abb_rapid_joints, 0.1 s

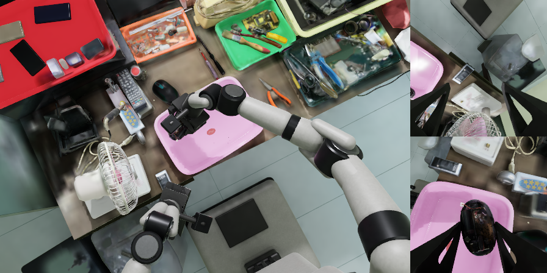R joints -40 12 -45 -69 -12 10 -72, 507 50 75, -16 52 -84, 96 29 0, 58. L joints -43 83 -62 -141 -29 4 -71, 296 174 143, -3 -1 -100, -69 73 2, 89. Camera 320 58 1102, 12 -6 -99, -46 -89 0
T_ROB_R: MoveAbsJ [-40.3,12.4,-45.1,-68.9,-12.2,10.0,-72.4], vmax, fine, tool0;
T_ROB_R: g_MoveTo 57.5;
T_ROB_L: MoveAbsJ [-43.0,82.9,-62.3,-141.4,-28.8,3.9,-71.3], vmax, fine, tool0;
T_ROB_L: g_MoveTo 89.3;

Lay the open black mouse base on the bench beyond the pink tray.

T_ROB_R: MoveAbsJ [-38.7,15.0,-45.0,-73.3,-9.1,18.8,-66.0], vmax, fine, tool0;
T_ROB_R: g_MoveTo 25.8;
T_ROB_L: g_MoveTo 90.0;
